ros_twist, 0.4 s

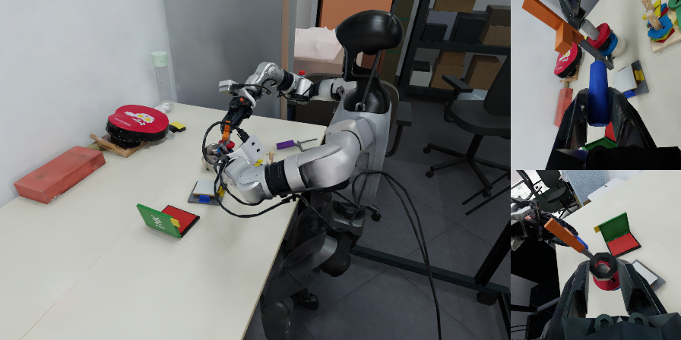R 328 81 222, 16 90 -41, 89 -31 -34, 28. L 295 193 193, 59 -71 -38, -59 -6 -81, 20. Camera -16 792 627, 28 -77 -57, -94 -35 0

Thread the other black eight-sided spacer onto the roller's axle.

right_twist: {linear: {x: -0.007, y: 0.007, z: -0.010}, angular: {x: -0.27, y: -0.59, z: -0.14}}
right_gripper: {position: 0.007}
left_twist: {linear: {x: 0.000, y: 0.000, z: 0.000}, angular: {x: 0.00, y: 0.00, z: 0.00}}
left_gripper: {position: 0.008}
